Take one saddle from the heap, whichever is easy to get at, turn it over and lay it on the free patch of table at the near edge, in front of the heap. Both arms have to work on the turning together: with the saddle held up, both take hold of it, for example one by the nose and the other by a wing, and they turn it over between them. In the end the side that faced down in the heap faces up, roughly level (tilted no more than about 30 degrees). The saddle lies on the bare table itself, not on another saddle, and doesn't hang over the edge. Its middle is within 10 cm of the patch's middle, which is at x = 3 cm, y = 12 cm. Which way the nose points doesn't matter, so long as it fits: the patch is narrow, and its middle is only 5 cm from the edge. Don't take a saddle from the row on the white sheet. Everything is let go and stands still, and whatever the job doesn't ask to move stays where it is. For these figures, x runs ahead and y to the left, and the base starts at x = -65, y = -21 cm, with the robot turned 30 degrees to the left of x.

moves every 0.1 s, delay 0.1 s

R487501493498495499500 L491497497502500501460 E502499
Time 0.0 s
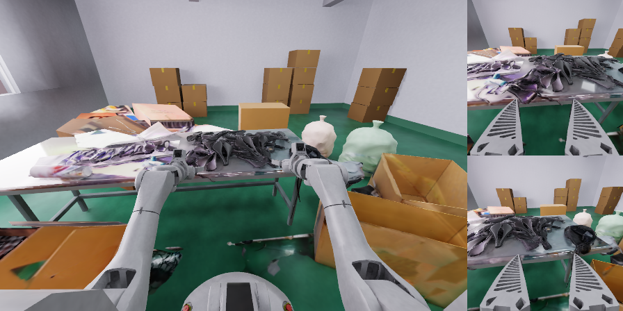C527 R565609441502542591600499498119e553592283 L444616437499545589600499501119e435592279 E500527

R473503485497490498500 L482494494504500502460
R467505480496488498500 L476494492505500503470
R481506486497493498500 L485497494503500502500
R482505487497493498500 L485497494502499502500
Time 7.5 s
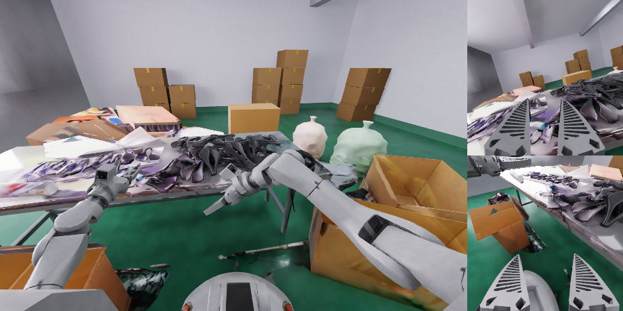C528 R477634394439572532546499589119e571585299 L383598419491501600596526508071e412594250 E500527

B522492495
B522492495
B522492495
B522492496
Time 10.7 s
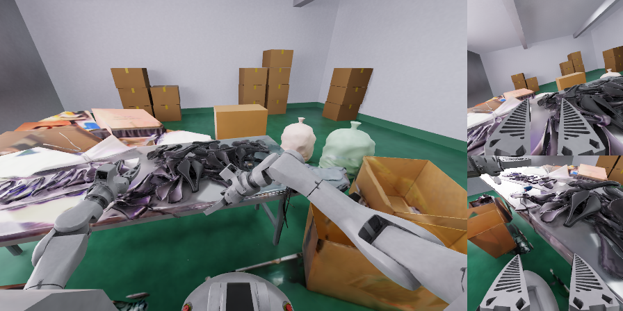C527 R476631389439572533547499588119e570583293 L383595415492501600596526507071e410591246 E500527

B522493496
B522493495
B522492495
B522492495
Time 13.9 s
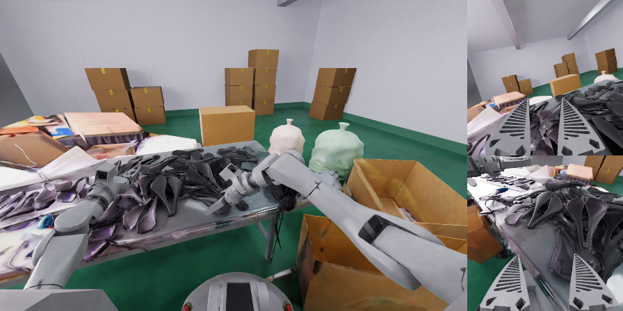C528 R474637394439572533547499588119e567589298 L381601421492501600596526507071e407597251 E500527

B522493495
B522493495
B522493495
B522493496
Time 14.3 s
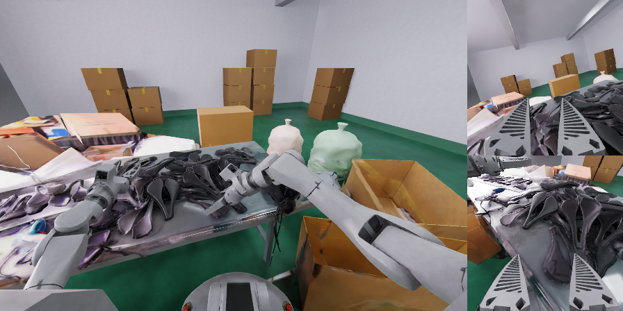C527 R476633393439572532545499589119e571584299 L382597418490501600596526509071e411593249 E500527

B523492496
B523492495
B523492495
B522492495
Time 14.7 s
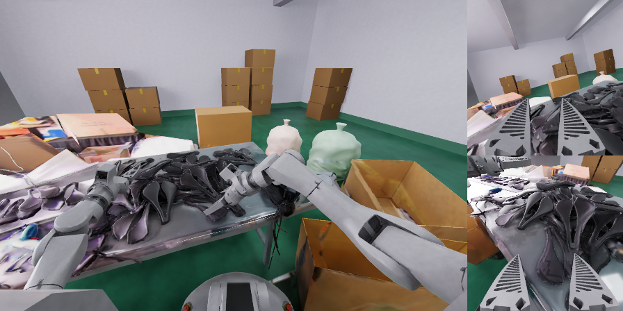C527 R479632394439572532545499589119e574583299 L385596419491501600596526509071e414592250 E500527

B517494497
B512496498
B508497499
B505498499
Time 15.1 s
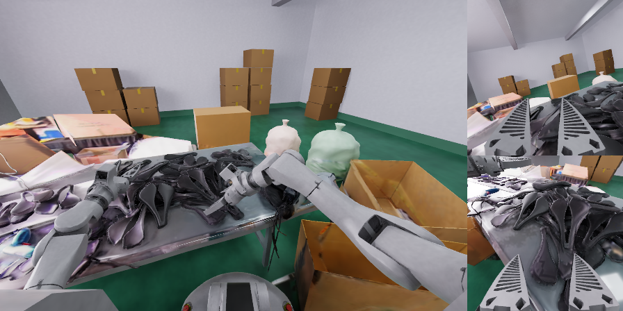C528 R476635391439572532545499589119e572586297 L382599415490501599596526510071e412595246 E500527

hold
hold
hold
hold
R487505505499499499460
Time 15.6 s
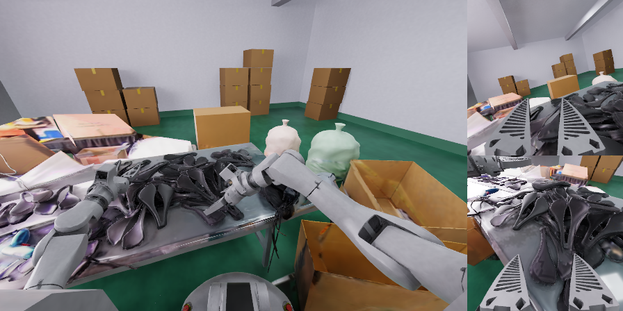C528 R476635390439572532545499589119e571586297 L382599415490501599596526510071e412595246 E500527

R473510510499499499460
R474505510500499500460
R475506509501500501462
R476510510501500500470
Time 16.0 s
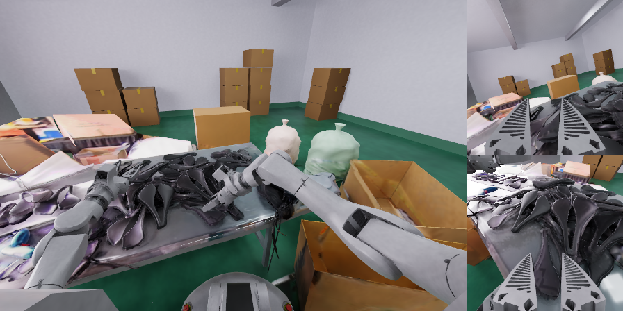C528 R468639394439573531544499590046e564584300 L382599415490501599596526510071e412595246 E500527

R475510507500499500492
R484503506
R489505505
R491508504
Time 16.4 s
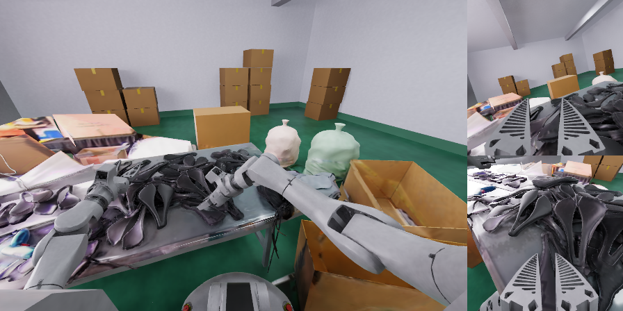C528 R461643396439573530544499590036e558583301 L382599415490501599596526510071e412595246 E500527

R491509503
R493507503
R494505502
R495504502
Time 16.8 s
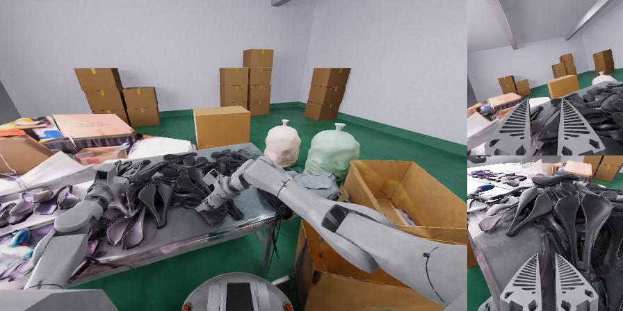C528 R459646397439573530544500590036e555583301 L382599415490501599596526510071e412595246 E500527

R495505502
R495505503
R494504502
R496502502
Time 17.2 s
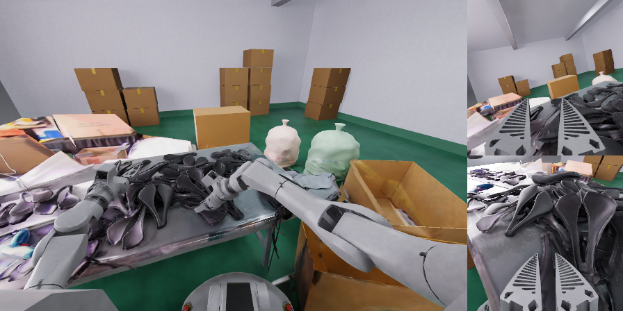C528 R457648397439573530544500590036e553583301 L382599415490501599596526510071e412595246 E500527

R498500501
hold
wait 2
R497501501
R495503501
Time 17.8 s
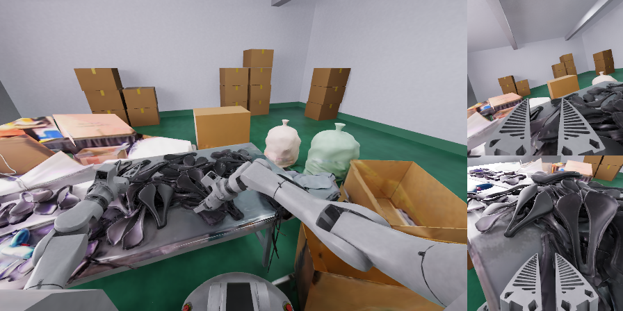C528 R456649397439573530543499590036e552582301 L382599415490501599596526510071e412595246 E500527

R496503501
R496504502
R496505502
R497504501
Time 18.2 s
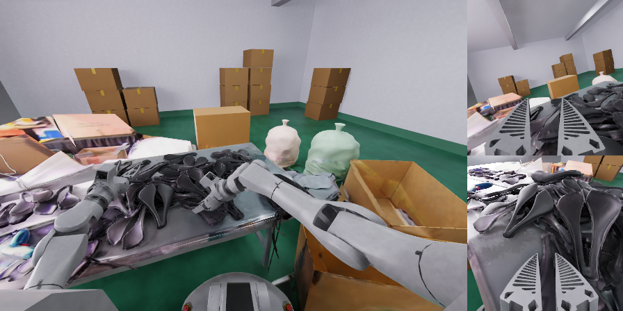C528 R455650398439573530543499590036e551582301 L382599415490501599596526510071e412595246 E500527

R498504501
R498506501
R498505501
R499504500
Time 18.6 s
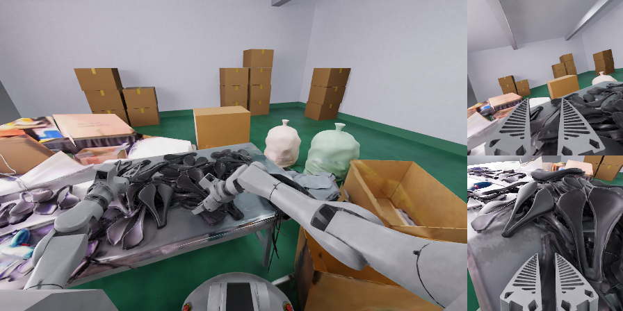C528 R454652398439573530543499590036e550582301 L382599415490501599596526510071e412595246 E500527

R500503500
R500504500
R500505500
R500504499
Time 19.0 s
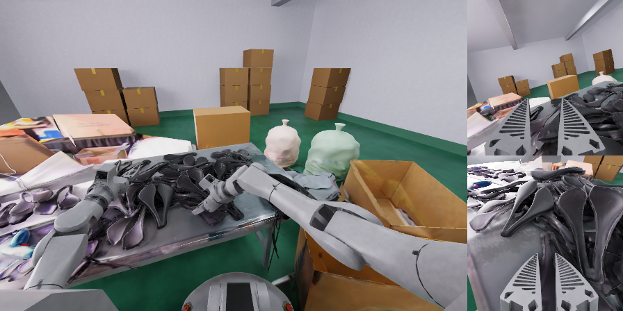C528 R454653398439573530543499590036e549582301 L382599415490501599596526510071e412595246 E500527

R500503499
R500504499
R500505499
R499505499
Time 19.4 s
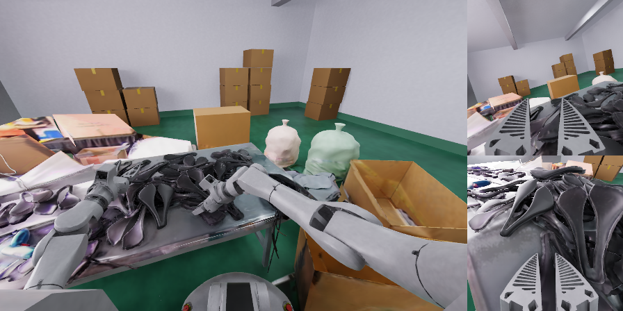C528 R454654399439573530543499590036e549582301 L382599415490501599596526510071e412595246 E500527

R499505498
R500505498
R500500500
hold
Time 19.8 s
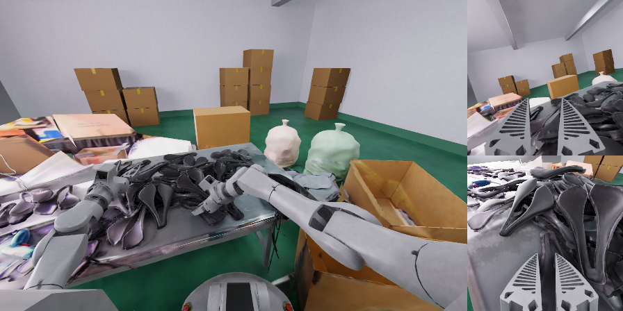C528 R454654399439573531543499590036e549582301 L382599415490501599596526510071e412595246 E500527

hold
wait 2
R501501500500500500464
R500501500500500500464
R500501500500500500479
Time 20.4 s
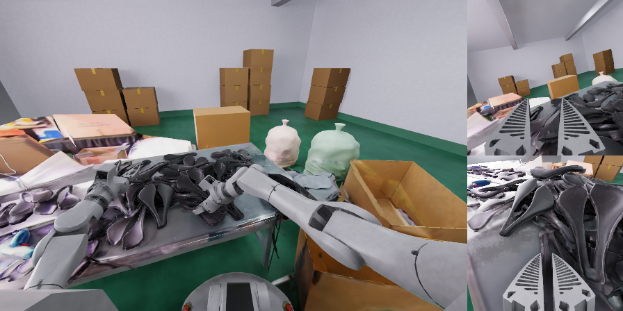C528 R454654399439573530543499590022e549582301 L382599415490501599596526510071e412595246 E500527

R500500500500500500479
R500500500500500500479
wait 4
R498500490 L503488501504499502500
R495499480 L507476502508498504500
R496486481 L511478503509497505500
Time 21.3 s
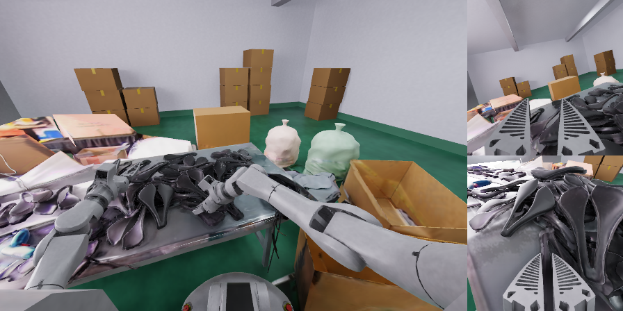C528 R453653396439573531543498590022e550583300 L383595415489496599595528512071e413595246 E500527

R498473487499502501490 L510484503508497504500
R499465492499502502490 L510488503508498504500
R498466493498503503490 L510488503508498504500
R498464497498504503490 L510488503508497504500
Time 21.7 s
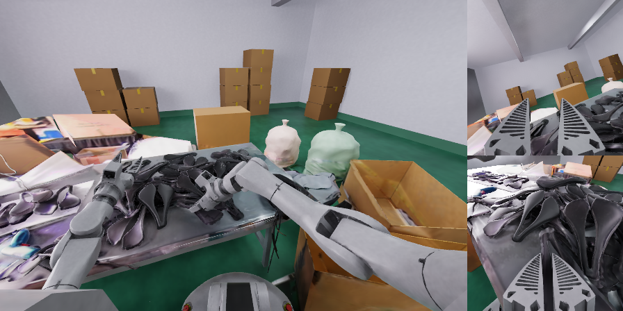C528 R452641392438572531546500589022e551584299 L386589416485484598593532519071e416597248 E500527

R497464498497504503490 L511488503507497504500
R495463499497504504490 L512489503507498504500
R495460504498504504490 L512489503508498504500
R495460504498504504490 L512489504508498504500
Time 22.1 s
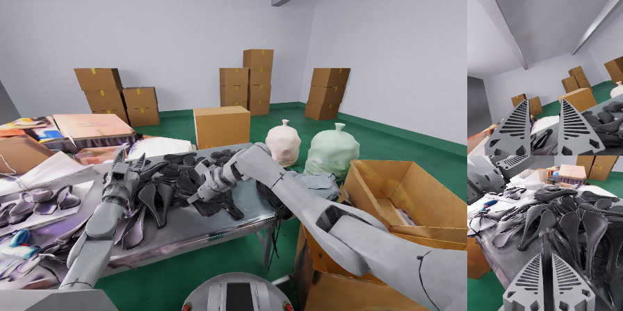C528 R451627392437571532551506586022e549582301 L390585417483473595590535526071e419598252 E500527

R495459506497505505490 L513488504508498504500
R494459506497506505490 L513487504508498504500
R494460506497505505490 L514487504508498503500
R493460506496505505490 L514487504508498503500
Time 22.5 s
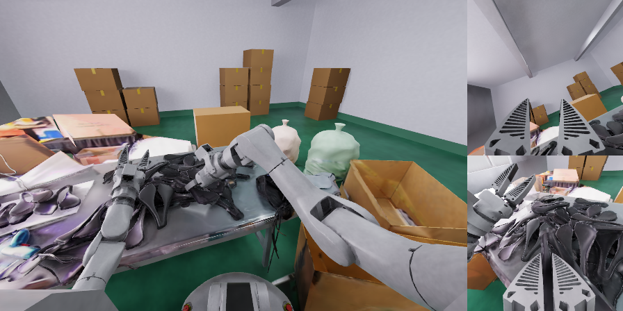C528 R450614394436569533556512582022e545578304 L394581418482464591587537532071e420598257 E500527

R497460512497507505490 L515487504508498504500
R503460517497508504490 L515487504507498504500
R503458519497508504490 L517486504507498504500
R501460518497508505490 L518486504508498504500
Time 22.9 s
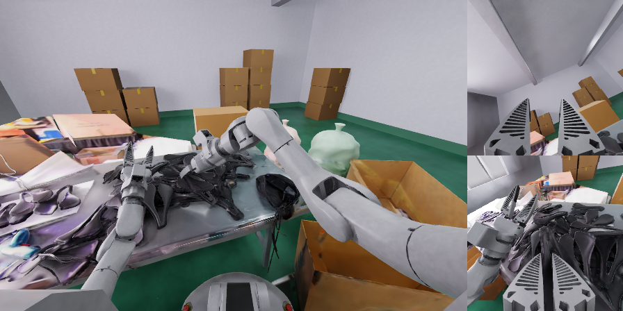C528 R448598397434566535562522575022e546569311 L400576419481453586583539540071e422596266 E500527

R498461515497508505490 L518486505508498504500
R496463513496507505490 L519484505508498504500
R496462514496507505490 L521483505508498504500
R496462513496507506490 L522483505508498503500
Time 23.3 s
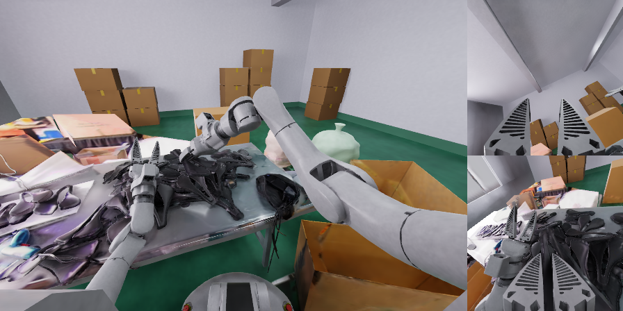C528 R447585401433564538567530568022e543562315 L406572420481444581580540546071e423594273 E500527

R495462512496507506490 L522482505507498503500
R494463512496507506490 L522482505507498503500
R493463512496507506490e495479507 L522483505506498503500
R493463512496507506490e499479508 L523483506505499503500
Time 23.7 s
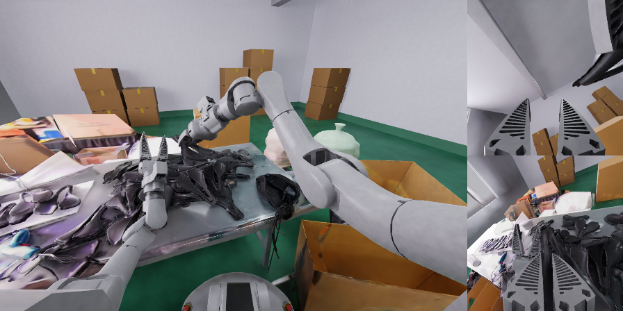C528 R444570406432561540570541558022e537553317 L415565422482435574576539553071e425590283 E500527

R500463519496509506490 L523483505505499502500
R498461518496508506490 L522484505505499502500
R494461515496507507490 L522484505503499502500
R494463514496507506490e501479507 L520485505502499502500e514501505
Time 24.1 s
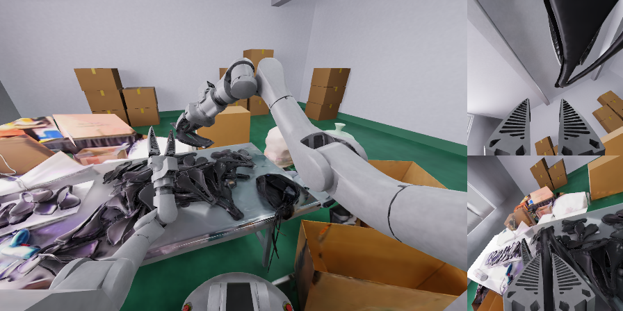C528 R444558412432559544573548549022e536546319 L422560423483431570574538556071e427588288 E500527

R496469512496506505490e505483507 L520488504
R503474516498507504490 L517491503502500500500
R502484509499504503490 L510493502
R499493502 L509493503
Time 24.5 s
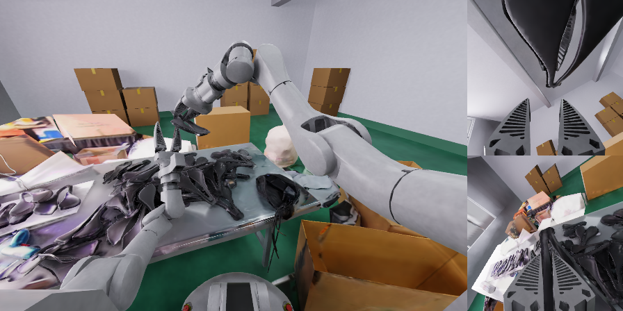C528 R442548416432557546573554541022e536539321 L428556424483429568573538557071e431588290 E500527

R500497501e512500504 L512492502
R500497501e514500505 L513493502
R506496507 L510496501
R503496504 L509496501
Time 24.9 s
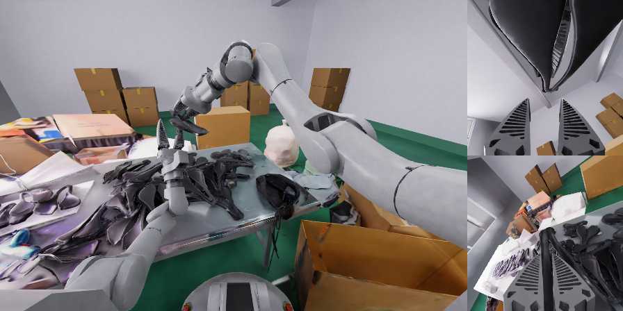C528 R442547416432557546573555540022e539539322 L431553425483428568573537557071e433588290 E500527

L509497501e511502500
L508497501e511502501
Re512500504 L509496501501500500500
Re512499504 L508496501
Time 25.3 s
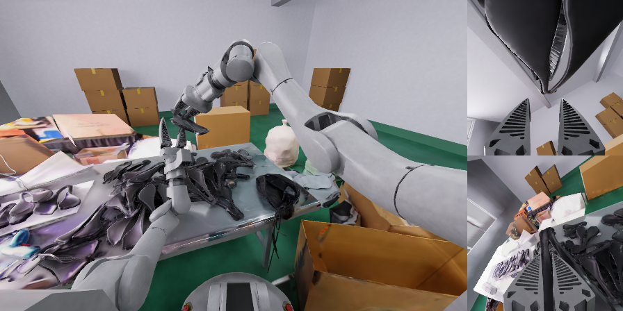C528 R442547416431556546573555540022e539539322 L434552425483428568573538558071e435590289 E500527

R505497505 L505497501
L504498501
R498501499 L503499501
R499501499 L503500501
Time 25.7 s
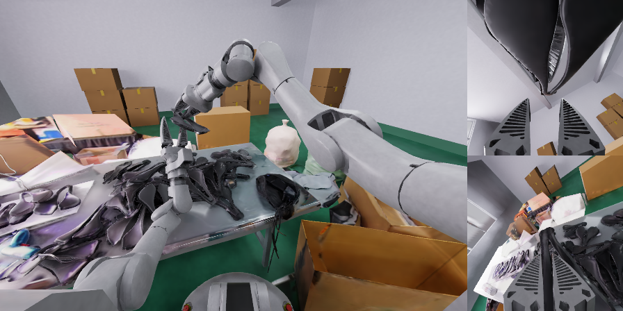C528 R442546417432556547573555540022e541539323 L434552425483428567572537558071e436589290 E500527

L503499501
L503499500
L501499500
hold
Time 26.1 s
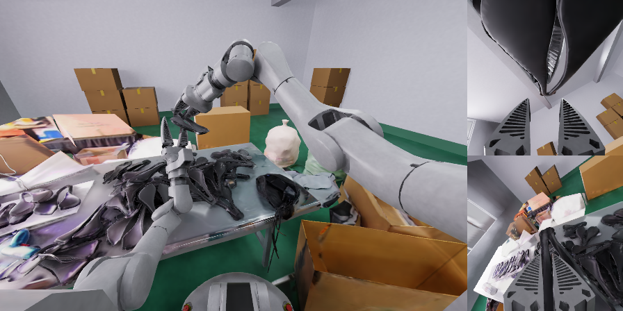C528 R442547417432556547573555540022e542539323 L435551425483428567572537558071e436589290 E500527

hold
hold
L502492508
L504483516
L504475518
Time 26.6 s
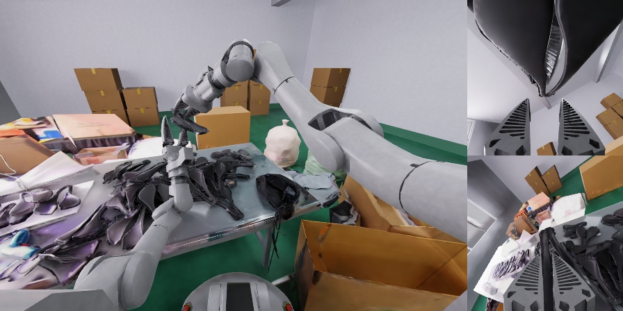C528 R442547416432556547573555540022e542539323 L436549428484428568572538558071e436588291 E500527

L502473517
L498482509
L496491503
L495498501501500499460
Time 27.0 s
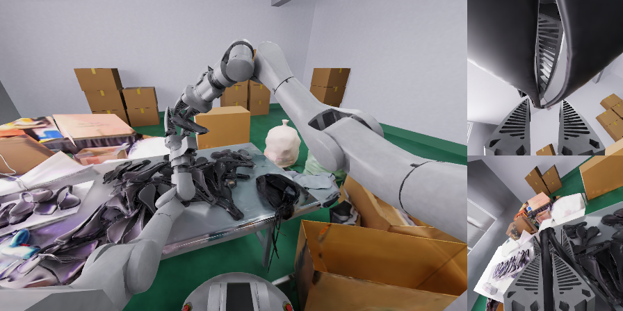C528 R442547416432556547573555540022e542539323 L438543432485428568572538557071e437586295 E500527

L495498500501500499460
L497498500501500499460
L498499500500500500462
L498499500500500500462
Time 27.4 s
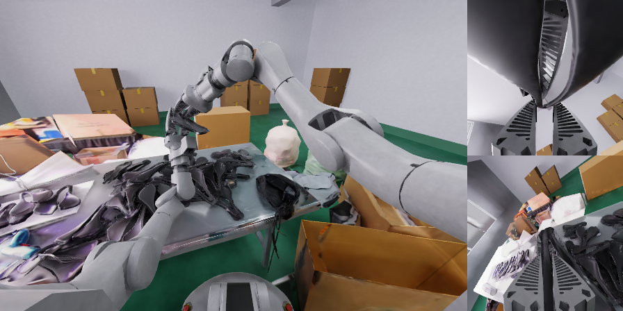C528 R443546417432556547573555540022e542539323 L437542433484428567572538558039e437585295 E500527

L499500500500500500462
hold
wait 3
R506493509499502507490 L508491510499502508490
R513485518498504515490 L516483519498504515490
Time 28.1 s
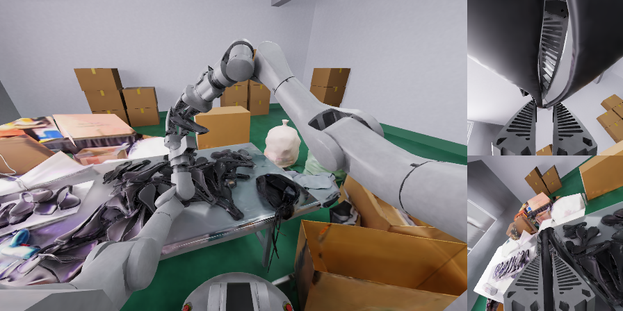C528 R443546417431555547572556540022e542539323 L437541433485427567572539557039e436585296 E500527

R511490514498503512490 L513488516498503512490
R512491514498503512490 L513489515498502513490
R515487518497504516490 L518485520497503517490
R519485522497504520490 L523482523497503521490
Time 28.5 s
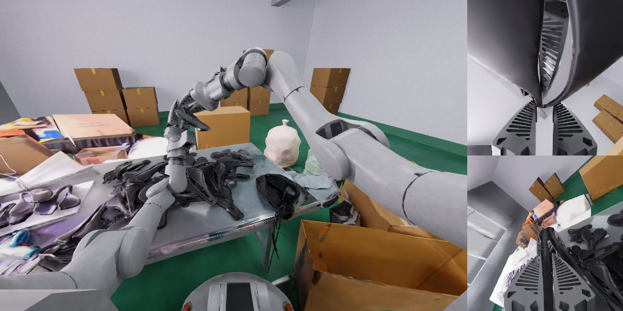C528 R448539424423541549560572534022e547546323 L444534440505428570565555552038e430579300 E500527

R519486521497504521490 L523484522497503521490
R521488519497504521490 L525485520497503521490
R521488518497504520490 L525486519498503521490
R522490517497503520490 L526487517498503521490
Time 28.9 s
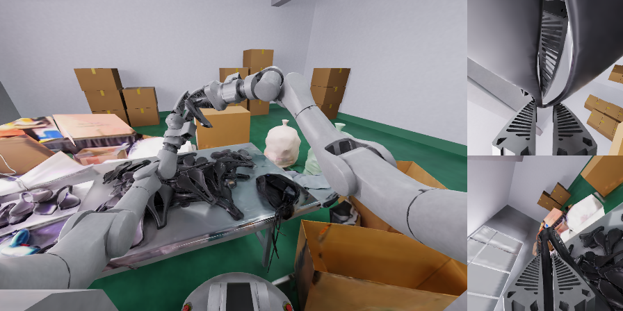C528 R454534431417523551542586530022e551553321 L452529447524434571551571548038e424572304 E500527

R522490516498503521490 L526488517498502521490
R523493514498503521490 L528491514498502521490
R524495512497502521490 L528493513498502521490
R525496510497502521490 L529495510498502522490
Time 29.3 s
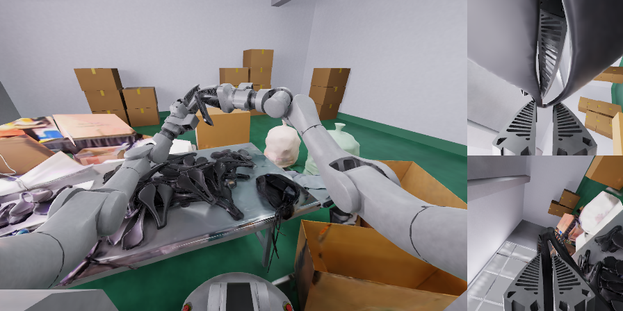C528 R463528437416498554514596526022e553561318 L463524454545447572529585544038e418560309 E500527

R525497508497502520490 L529496509498502521490
R524499506498502520490 L529498506498502521490
R524500504498502521490 L529499505498502522490
R525503502498502521490 L529502502498502522490
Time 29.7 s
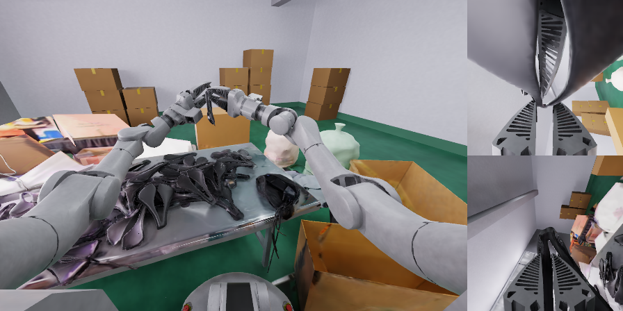C528 R471526440420479556491597523022e554567314 L473522457558462572508591541037e416553312 E500527

R525505500497502521490 L530504501499502522490
R525507498497503520490 L530507498499502521490
R525507497498503520490 L530507496499502521490
R525509494499503521490 L530509494499503521490
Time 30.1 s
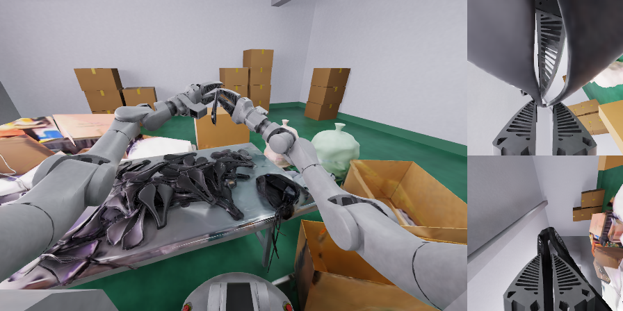C528 R483526439432457560462590521021e551575307 L486523456569484571481590539037e415544314 E500527

R525511493498503521490 L530511493499504522490e500475507
R524512491498503520490 L529513491499504522490
R523512490498503520490 L528513489499504521490
R523515488499504520490 L528516487499504521490
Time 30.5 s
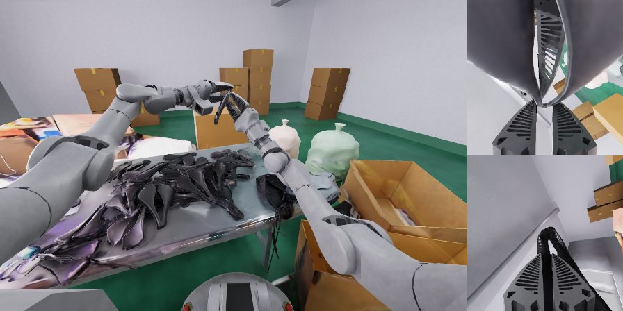C528 R493529436449442563440577522021e546581300 L497527453574506567458582539037e416536317 E500527

R524516487499505520490 L529517486500504521490
R524517486499505520490 L529518485500505521490
R523517486499505520490 L529519484500505521490
R522518484500505520490 L528519483501506521490
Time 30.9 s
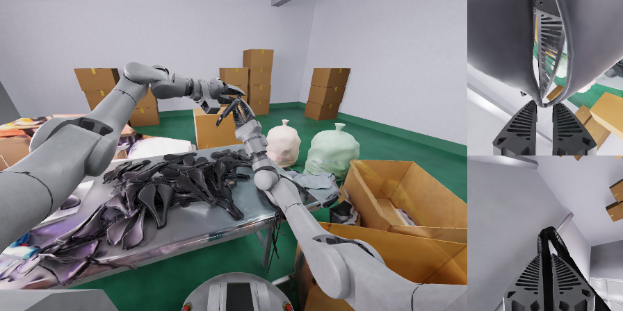C528 R501533432469432566424560526021e540585294 L507533448574524563442570541037e418529319 E500527

R522518483500506519490 L528520482501506521490e514471506
R519517484500506517490 L524519482501506519490
R513515486500505514490 L518515484501505516490
R511513488500504512490 L515513487501505513490
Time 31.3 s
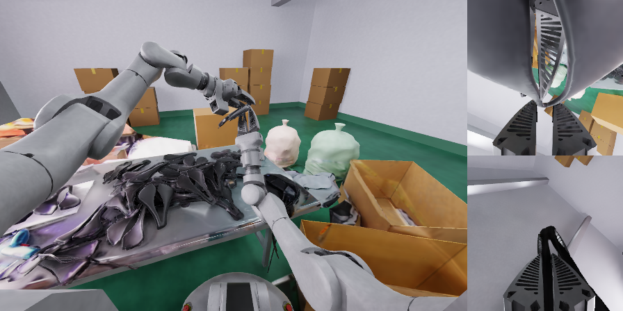C528 R511538425495426567413537533021e534585289 L518541441569544557428551547036e424519322 E500527

R506509494500502507490e502504496 L509508492500503508490
R504508495500502505490e505504498 L507507494500502506490
R506507496500503503490 L509506494501502506490
R505507496500502504490 L508506494501502506490e504486500
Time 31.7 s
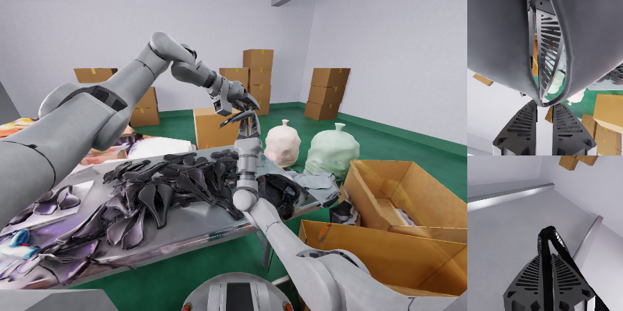C528 R515541422505426567411527537021e533585288 L522544438567551554426545550036e427514322 E500527

R503506496500502504490 L506506495501502506490e503485499
R501504497500501503490 L503502496501502504490
R502503497500501502490 L505501496501502503490
R502504497500501503490 L505503496501502504490
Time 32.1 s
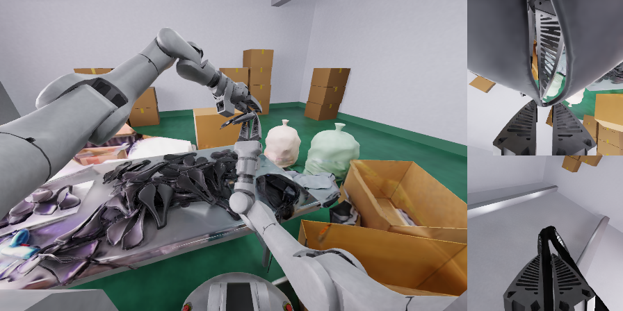C528 R517543420510426567411523539021e532585288 L524546436565554553425540552036e429511322 E500527

R502505497500502503490 L505504496501502504490
R502504498500501503490e504502501 L505503497501501503490
R501502499500501501517e506504500 L504501498e502491499
R501500501500501498517 L503499499e501492499
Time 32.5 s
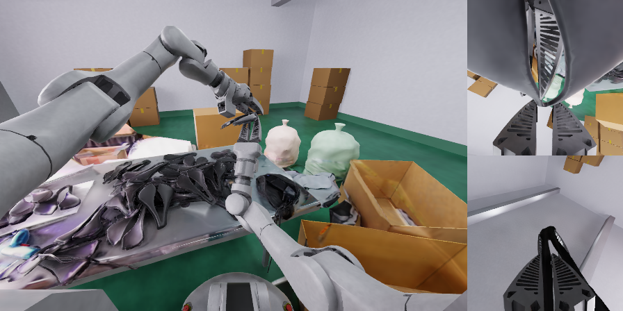C528 R518545419515427566410518540021e532585288 L526548435564557552424537553035e430509322 E500527

R497499502500500498516 L499496501
R498500501 L501496501
hold
hold
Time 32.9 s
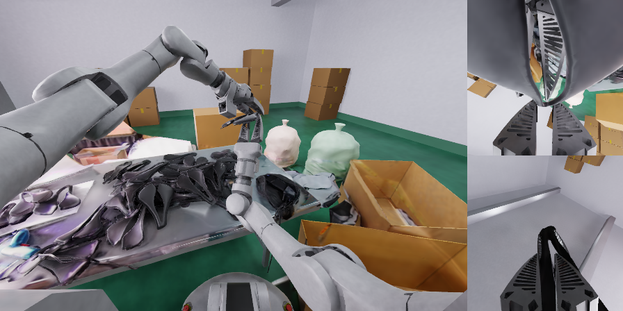C528 R518544419514426566410519540036e532585288 L526548435564557552424536554035e429508322 E500527

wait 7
R498511490
R497522480499500499500
R498529476
R501532476498501499500 L489500490501505502490e487494495
R503532476497501498500 L477499480503510503490e473493490
